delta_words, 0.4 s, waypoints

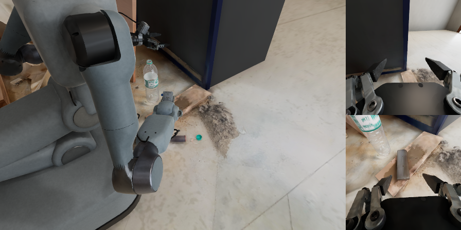R -17 897 830, 4 74 67, 100 1 -7, 84. L -38 590 1023, 88 23 42, 43 -1 -90, 101. Camera 993, 0 74 67, 100 0 0

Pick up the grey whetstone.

R left 10 down 8 away 18 ccw 2 tipright 1 close 5
